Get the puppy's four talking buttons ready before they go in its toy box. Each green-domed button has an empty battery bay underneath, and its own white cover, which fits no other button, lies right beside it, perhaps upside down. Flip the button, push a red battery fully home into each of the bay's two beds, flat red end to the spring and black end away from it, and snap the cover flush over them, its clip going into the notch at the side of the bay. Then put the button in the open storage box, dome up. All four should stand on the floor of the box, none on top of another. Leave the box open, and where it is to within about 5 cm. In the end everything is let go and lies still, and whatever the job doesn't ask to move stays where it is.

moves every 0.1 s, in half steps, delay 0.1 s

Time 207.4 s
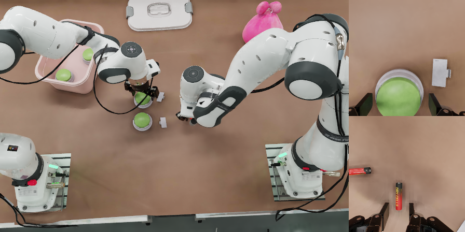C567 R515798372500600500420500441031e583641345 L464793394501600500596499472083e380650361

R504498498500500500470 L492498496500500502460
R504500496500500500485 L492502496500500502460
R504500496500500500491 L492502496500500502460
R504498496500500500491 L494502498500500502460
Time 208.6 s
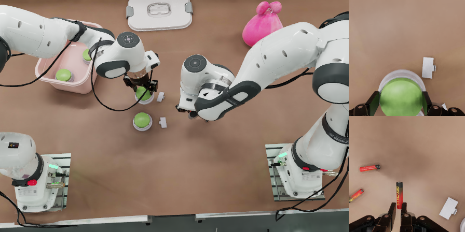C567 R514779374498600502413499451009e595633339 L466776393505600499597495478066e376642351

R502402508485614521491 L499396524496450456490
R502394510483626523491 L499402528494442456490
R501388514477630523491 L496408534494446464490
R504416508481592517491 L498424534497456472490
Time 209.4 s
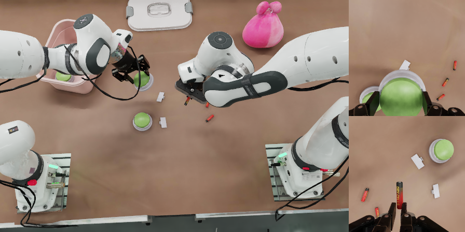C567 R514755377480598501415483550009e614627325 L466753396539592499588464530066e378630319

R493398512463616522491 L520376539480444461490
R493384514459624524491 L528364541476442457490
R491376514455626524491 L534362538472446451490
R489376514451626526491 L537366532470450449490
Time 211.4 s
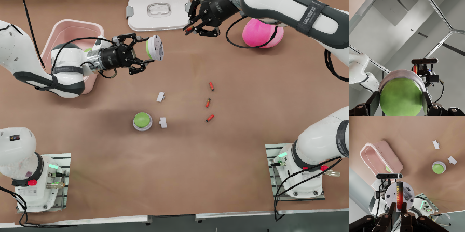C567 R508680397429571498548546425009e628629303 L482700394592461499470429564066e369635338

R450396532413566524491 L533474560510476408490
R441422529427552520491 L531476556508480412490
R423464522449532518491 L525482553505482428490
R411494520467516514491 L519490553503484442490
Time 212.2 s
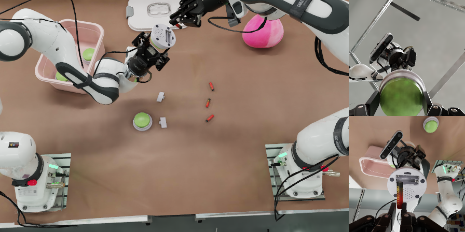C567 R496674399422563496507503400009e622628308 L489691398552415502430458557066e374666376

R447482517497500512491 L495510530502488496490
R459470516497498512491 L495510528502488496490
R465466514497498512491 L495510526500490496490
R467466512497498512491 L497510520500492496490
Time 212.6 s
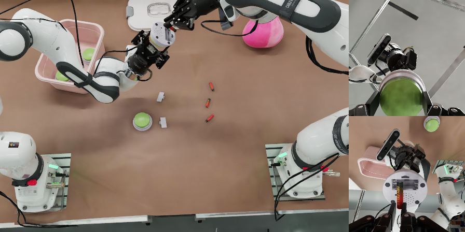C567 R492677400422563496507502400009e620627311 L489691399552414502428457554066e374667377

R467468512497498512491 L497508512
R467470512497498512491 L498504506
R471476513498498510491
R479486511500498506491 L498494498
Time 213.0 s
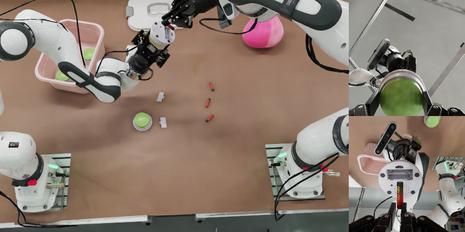C567 R490674400421561496506501400009e620627312 L488693402550414503425459552066e374669379

R488494509 L500492496
R496498506 L500494496
L500496496
R506498498 L500498496
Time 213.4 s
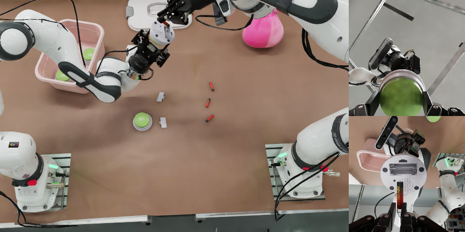C567 R487673402419559495507501400009e619627315 L488692402549413504425459552066e374670379

R506498496
R506498496
R506498496
R506498496
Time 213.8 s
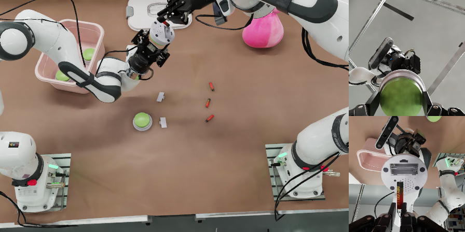C567 R487673402419559495507501400009e619627315 L488692402549413504425460552066e374670379

R506498496
R506500496
R506500496
R506502496
R506504496
R506506496
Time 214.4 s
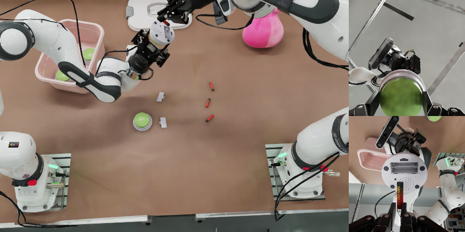C567 R487672402419559495507502400009e619627315 L488692402549413503425459552066e373670379

R506506496
R504506498
R504504498
L502502502
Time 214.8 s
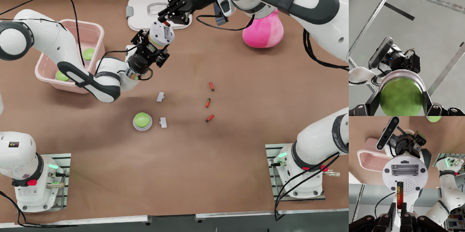C567 R488673402419559495507502400009e619627314 L488692401550413503425459552066e373669378

L502502502
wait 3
R498502502 L502502502500496500490
R498502504 L502502502502494500490
R498504506498500500491 L502502502514474501490
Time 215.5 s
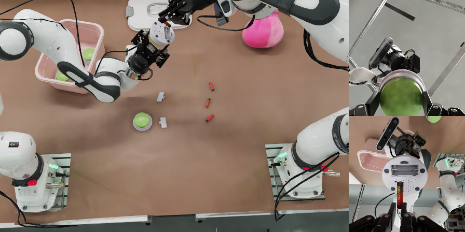C567 R488673401419559495507502400009e619627314 L488692401550414503426458552066e373669378

R496506510 L502500502526454501490
R495510514 L502500502542426502490
R493512516496500500491 L502498500554406503490
R491512518 L504496500562392501490
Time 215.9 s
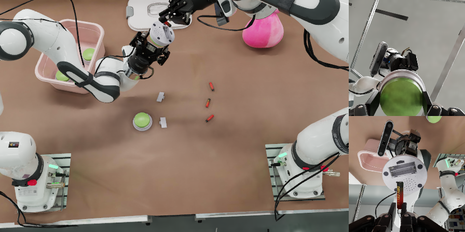C567 R489673402419559496507502400009e619627314 L488693402551414503416451525066e374668378

R489514519 L502492498566386501490
R487514519 L502492498566386501490
R485514521496500502491 L502490498566386501490
R485512523 L500492498558400501490
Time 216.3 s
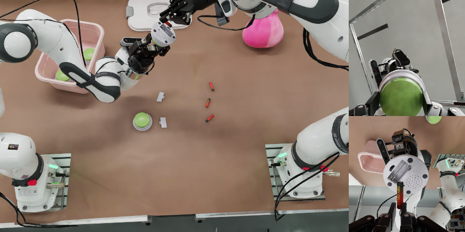C567 R489675403420559495506501400009e619627315 L488693402551414503422452460066e377666376

R483512525 L500492498550416500490e521486485
R483508523 L498494498532442500490e512490491
R483506523 L496494500520462499490
R481502521 L496498500508480498490
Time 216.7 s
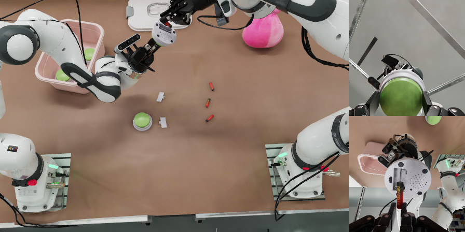C567 R489676404420560495506499400009e619627316 L489693401551414502447466422066e380664374

R481500519 L496498500504488498490
R481500519 L498498500500494496490
R481498519 L498498500500494496490
R483498517
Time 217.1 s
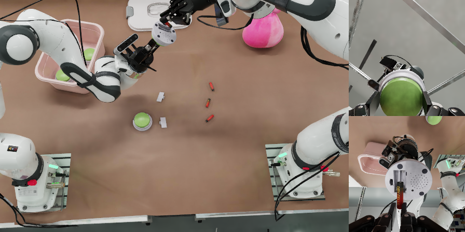C567 R489677405420559495506499400009e618627317 L488692402551414502451469419066e380664374

R485498513
R490498508
R494498502
hold
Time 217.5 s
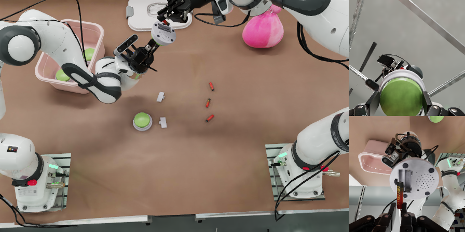C567 R487677407419558494506499400009e617627319 L488692401550413503452469418066e381664374

R502498496
R502498494
R504500494
R504500496
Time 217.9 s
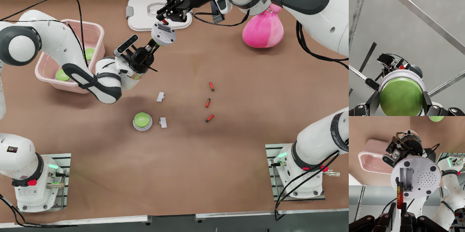C567 R486677407419558494507499400009e617627320 L488692401550413503452469418066e381664374

R504500496
R506500498
R506500498
R506498496
R504500496
R504500496
R504502496
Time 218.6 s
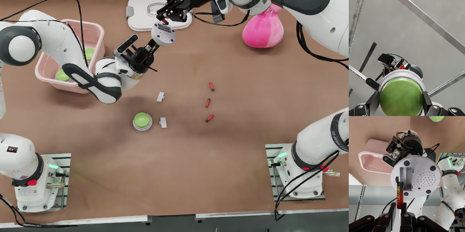C567 R486676407419558494507500400009e617627320 L488692401550413503452469418066e381664374

R504504496
R504506496
R504506498
R502504498
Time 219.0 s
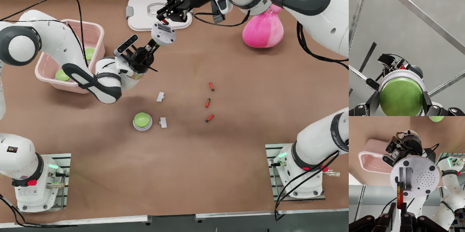C567 R487676407419558494507500400009e617627319 L488692401550413503452470418066e381664374

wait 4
R500502500
R500506498
R500510498502498500491
R500514498502496502491
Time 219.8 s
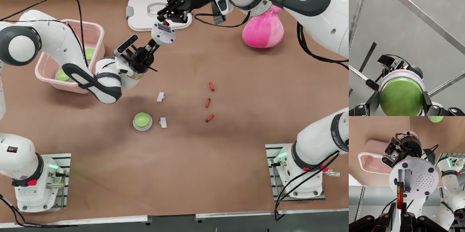C567 R487677406419558494506499400009e617627319 L488692401550413503452470418066e381664374

R498516498
R498518500
R496518502
R494516502
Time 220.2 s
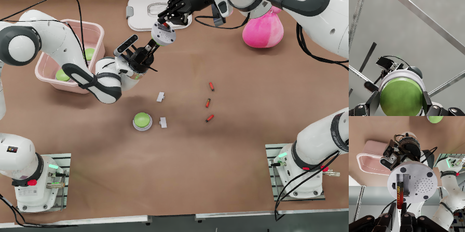C567 R487679406419558494507499400009e617627319 L488692401550413503452470418066e381664374

R494512502
R492508502
R492504502
R492502504
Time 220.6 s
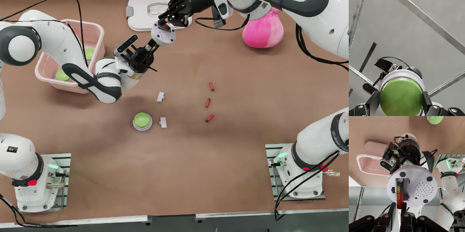C567 R488681406419558494507499400009e617627319 L488692402550413503452470417066e381664374

R492502504
R492502504
R492502502
R492504502
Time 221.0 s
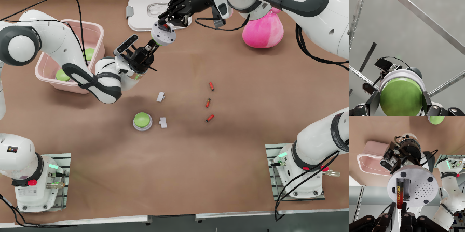C567 R487680406419558494507500400009e617627319 L488692401550413503452470418066e381664374

R494504502
R494504504
R496502504
R498500504
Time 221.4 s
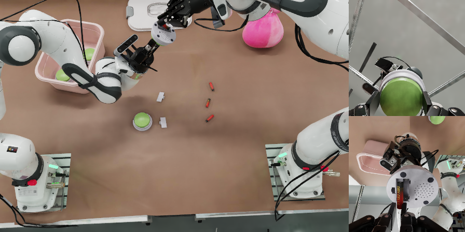C567 R487681406419558494508501400009e617627319 L488692401550413503452470417066e381664374

R498498504
R500496502
R500496502
R498496502
R498496502
R498496502
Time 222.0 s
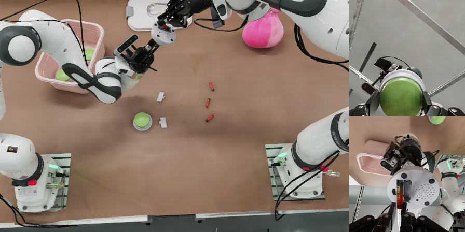C567 R487681406419558494508500400009e617627320 L488692401550413503452469418066e381664374

hold
hold
hold
hold
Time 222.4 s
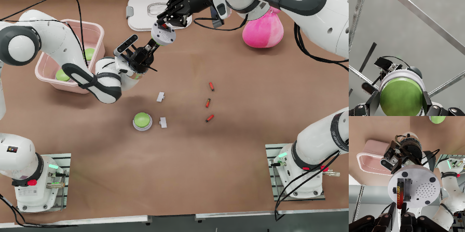C567 R486681406418558494508500400009e617627320 L488692402550413503452469418066e381664374

hold
R504502498
R506502498
R508506498
R512508499
R512508499
R510508498
R510508498500500498514
R510506498500500498514
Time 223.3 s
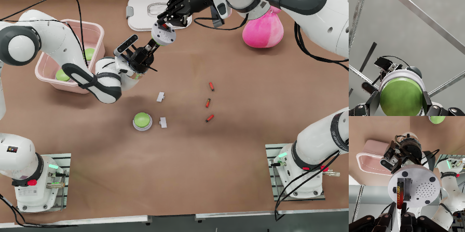C567 R487681406418558493508500400009e617627320 L488692402550413503452469418066e381664374

R510506498500500498514
R510506496500500498505
R508508494
R506508492498502498500
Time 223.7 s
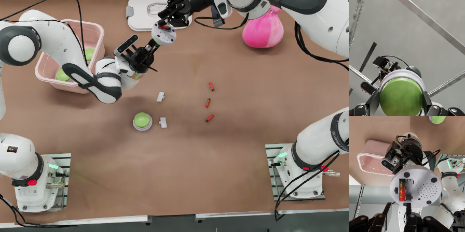C567 R487681407418557493508500400023e617627320 L488692401550413503452469418066e381664374

R506508490
R504506490
R504502492498502500477
R504498492498502500477
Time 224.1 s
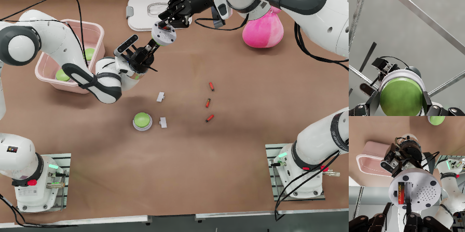C567 R487682406419558493508499400023e617627320 L488692401550413503452469418066e381664374

R504498492498502500478
R504496492498502500493
R502498494
R502498494
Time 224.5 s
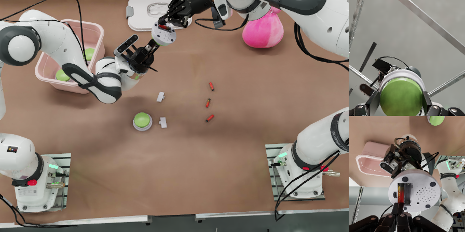C567 R488683406419558493508499400000e617627320 L488692401550413503452469418066e381664374

R500500494
R498502494
R498502494
R498500496
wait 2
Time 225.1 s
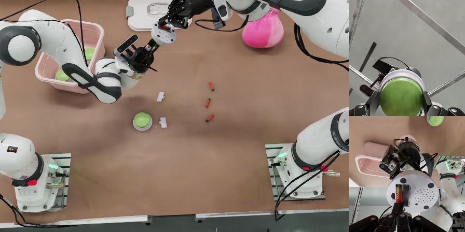C567 R488683406419558493508499400000e617627320 L488692401550413503452469418066e381664374

hold
hold
hold
hold
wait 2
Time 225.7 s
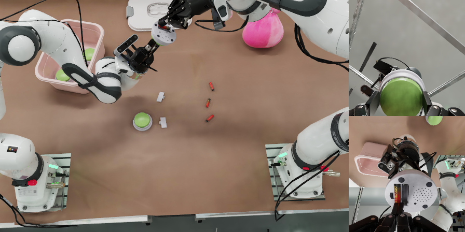C567 R487683405419558492508498400000e617627320 L488692402550413503452469418066e381664374

hold
R500502504
hold
hold
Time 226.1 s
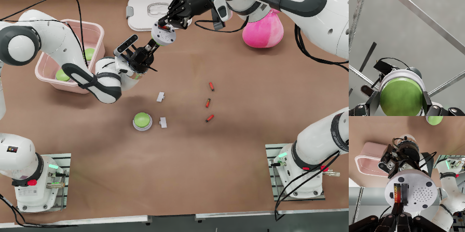C567 R487683405419558493507498400000e617627320 L488692402550413503452469418066e381664374

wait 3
R498500500
R498504498
R496506498
R496510498
R494512498
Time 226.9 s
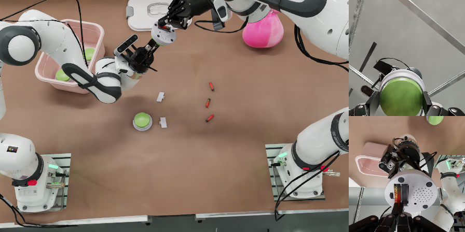C567 R487683405419558493507498400000e617627320 L488692402550413503452469418066e381664374

R492516498
R490518498
R488520499
R486522499
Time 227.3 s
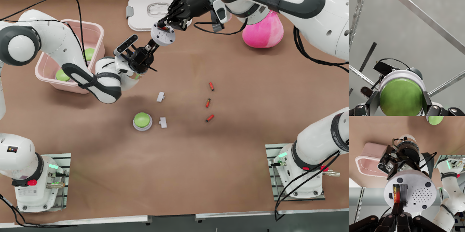C567 R487684405419558494506498400000e617627319 L488692402550413503452469418066e381664374

R488520501
R488518501
R488518501
R488518501
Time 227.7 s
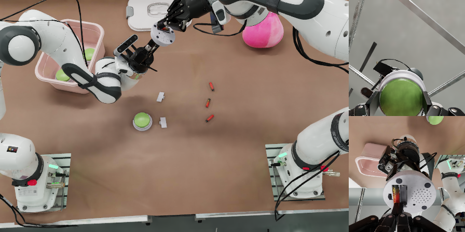C567 R486685405419558494505498400000e617627319 L488693402550413503452469418066e381664374

R488516501
R490516502
R492512504
R494504506
R496502504 L502494498
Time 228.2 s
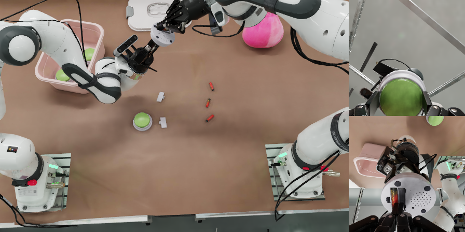C567 R486687404419558493507498400000e616627320 L488693402550414504453469418066e381664374

R496500504 L502492496
R496500504 L502492496
R496500504 L502492496
R498500504 L504494496
